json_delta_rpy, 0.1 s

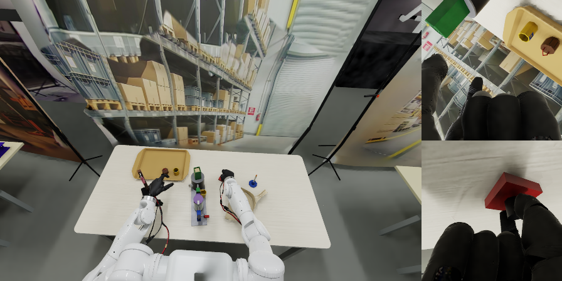R 647 -111 27, 33 62 -71, -89 46 0, 15, tips 18 -124 199, 17 -150 193, -3 -123 128, 10 -123 116, 29 -121 107. L 465 225 246, 55 -80 -26, 82 57 0, 44, tips -14 117 224, -9 169 206, -14 122 126, 0 125 114, 14 123 106. Camera -74 -20 1255, 66 1 -75, 5 -100 3

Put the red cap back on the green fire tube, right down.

{"right": {"position": {"x": 0.7, "y": 0.1, "z": 9.1}, "grip": 0.09}, "left": {"grip": 0.51}}
